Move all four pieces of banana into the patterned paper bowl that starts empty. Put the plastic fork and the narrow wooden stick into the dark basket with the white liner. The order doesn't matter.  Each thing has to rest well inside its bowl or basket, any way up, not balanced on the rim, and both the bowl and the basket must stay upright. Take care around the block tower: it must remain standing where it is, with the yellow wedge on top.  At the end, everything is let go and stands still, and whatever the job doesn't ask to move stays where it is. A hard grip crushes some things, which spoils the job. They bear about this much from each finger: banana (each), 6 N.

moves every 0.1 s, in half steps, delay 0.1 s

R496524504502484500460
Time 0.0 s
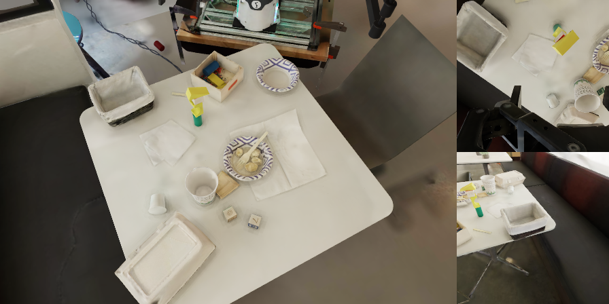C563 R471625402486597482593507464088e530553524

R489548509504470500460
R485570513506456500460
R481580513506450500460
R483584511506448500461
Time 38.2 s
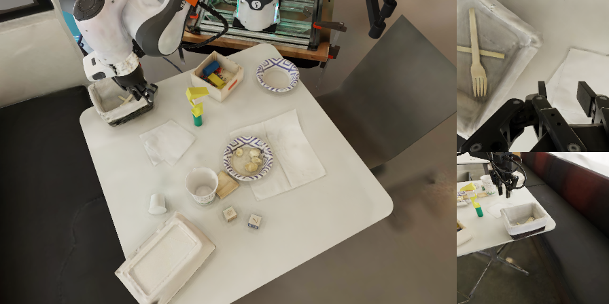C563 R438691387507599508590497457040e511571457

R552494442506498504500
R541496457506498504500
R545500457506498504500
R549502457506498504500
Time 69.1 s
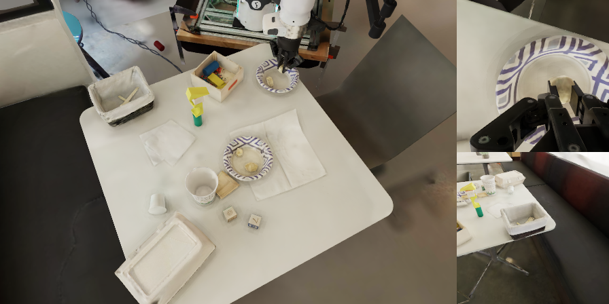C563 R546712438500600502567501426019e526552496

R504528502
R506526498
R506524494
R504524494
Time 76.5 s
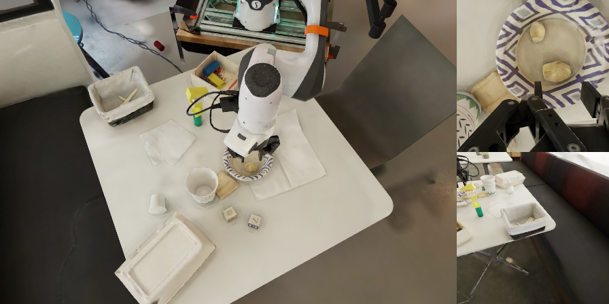C563 R516704347500600501599500512048e533578448

hold
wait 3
R500524504500498500500
R501544508
R501554508
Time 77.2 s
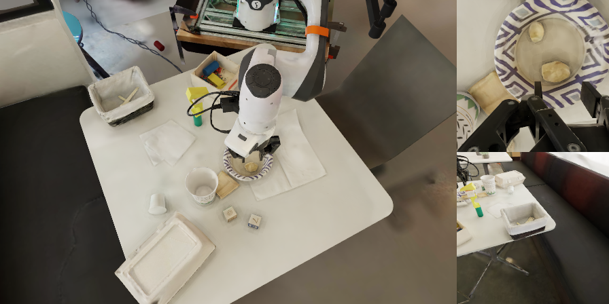C563 R516705347500600502599500513048e533579447

R500558504498496500500
R498552500
R498542498
R498532496
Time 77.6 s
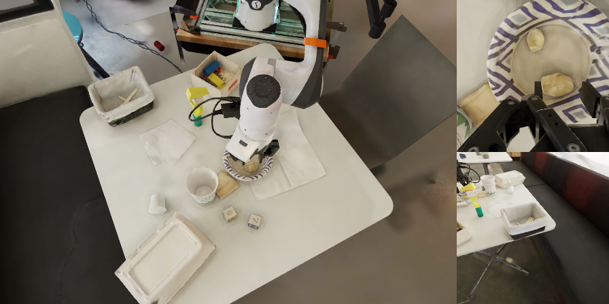C563 R516713349499600503599500514048e533582444

R500526494494498500500
R501516492494498498500
R501516492
R501518492
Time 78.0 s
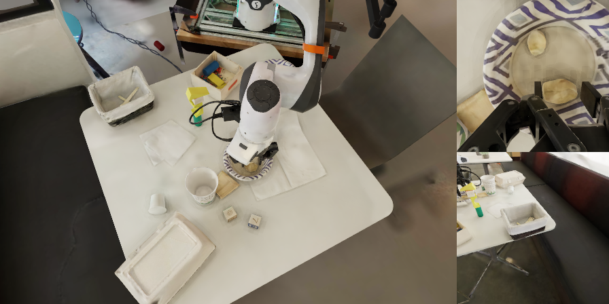C563 R516716349499600503599500514048e533583443

R499520492
R501520492
R501516492
R501510490
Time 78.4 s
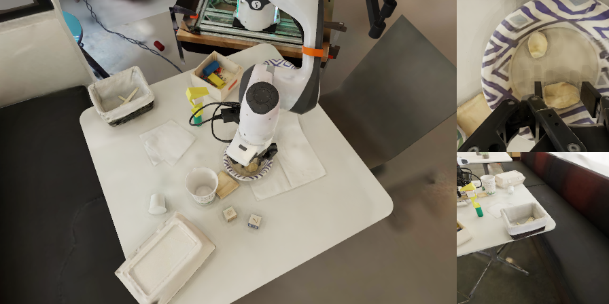C563 R516719349499600503599500514048e533584442

R501506490
R501502490494500498500
R501502490494500498500
R501502490
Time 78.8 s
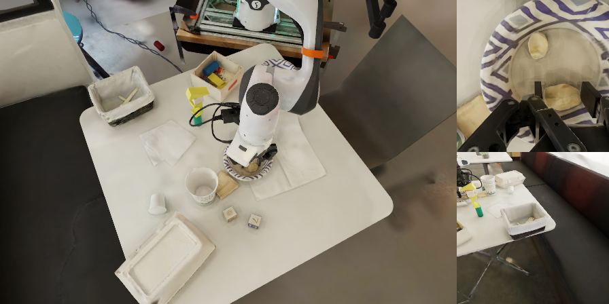C563 R516719349499600503599500514048e533585442

R501504492
R500504496
hold
hold
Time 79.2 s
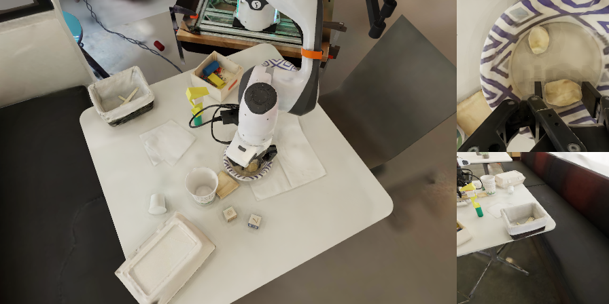C563 R516719347500600501599500514048e533585442

hold
hold
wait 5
R500498502500500500483
R500498502500500500483
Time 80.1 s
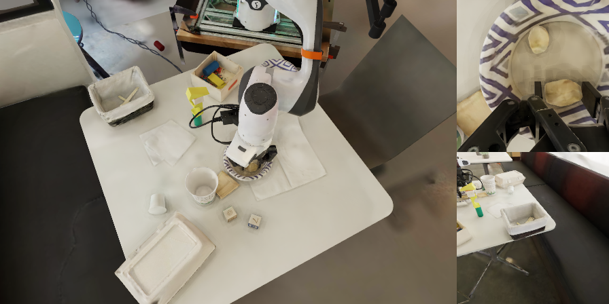C563 R516720347500600501599500515047e533585442

R500498502500500500485
R500498502500500500494
hold
hold
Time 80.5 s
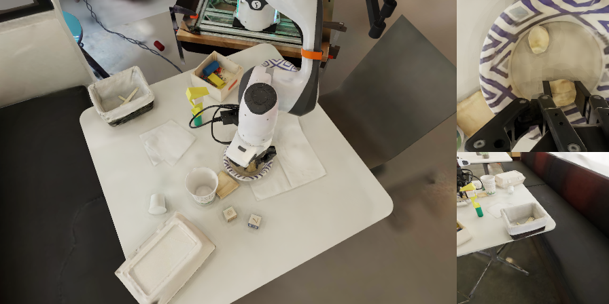C563 R516719347500600500599500515030e533584442

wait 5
R500476502
R500454502
R500422504
R499400508
R497418514
R495446518506500502500
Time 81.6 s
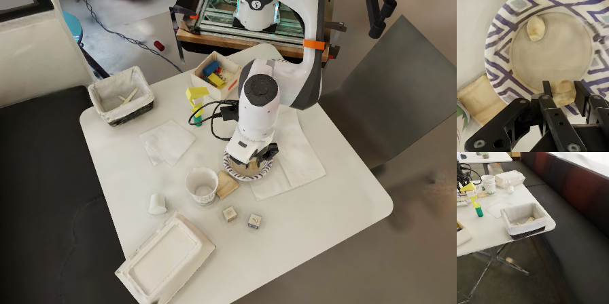C563 R517711345502600498599498514030e532581445

R492476522506500504500
R493496520508498507500
R491502517508498507500
R491500513506498506500
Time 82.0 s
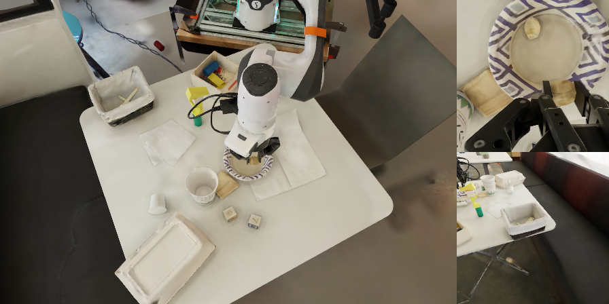C563 R517706346503600498599497514030e532578447

R493498508504500506500
R496498504
hold
hold
